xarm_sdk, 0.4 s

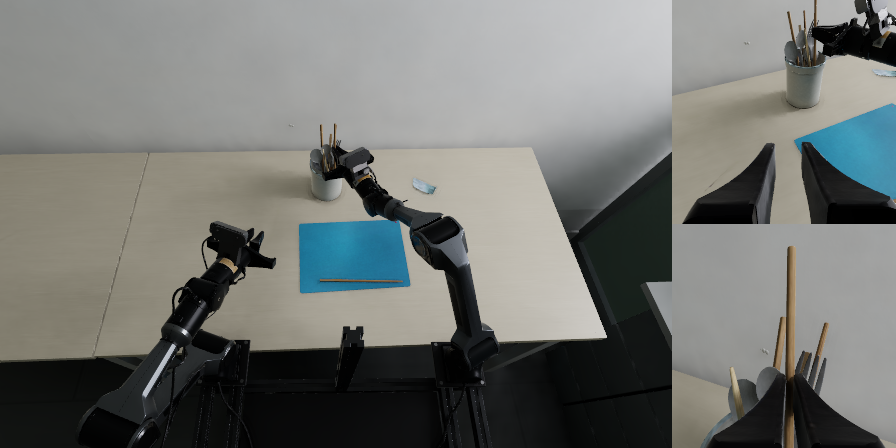R 563 17 194, 87 49 -2, 49 -87 -6, 5. L 247 214 246, 86 -31 -42, -34 -94 0, 19. Camera -188 39 1046, 51 -2 -86, 0 -100 2
right.set_servo_cartesian([563.0, 17.5, 194.0, -110.5, -86.0, -39.9])
right.set_gripper_position(43)
left.set_servo_cartesian([247.0, 214.2, 245.6, 179.6, -65.5, -19.3])
left.set_gripper_position(158)

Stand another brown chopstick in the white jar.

right.set_servo_cartesian([563.1, 13.9, 188.2, -101.9, -86.8, -49.1])
right.set_gripper_position(0)
left.set_servo_cartesian([247.0, 214.2, 245.6, 179.7, -65.4, -19.5])
left.set_gripper_position(161)
